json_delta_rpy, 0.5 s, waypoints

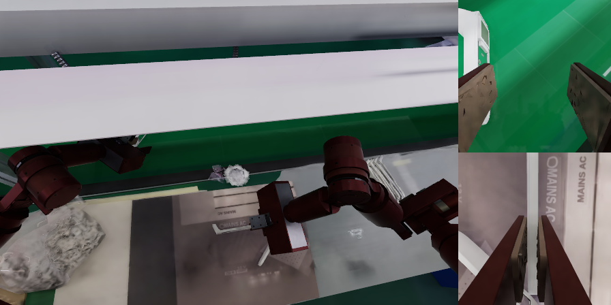R 330 -142 76, 1 34 -94, 100 0 1, 5. L 610 148 62, 46 -44 -77, -68 -74 1, 45. Base. Head -10 64. Camera 273 -14 655, 42 -15 -89, -17 -98 8

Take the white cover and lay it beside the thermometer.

{"right": {"position": {"x": 0.0, "y": -0.1, "z": 0.0}, "grip": 0.00}, "left": {"position": {"x": -211.8, "y": -175.7, "z": 45.1}, "rotation": {"roll": -0.7, "pitch": 0.0, "yaw": -36.4}, "grip": 0.60}, "base": {"forward": 0.1, "left": 0.2, "turn_left": -0.2}, "head": {"pan": 0.1, "tilt": 0.0}}
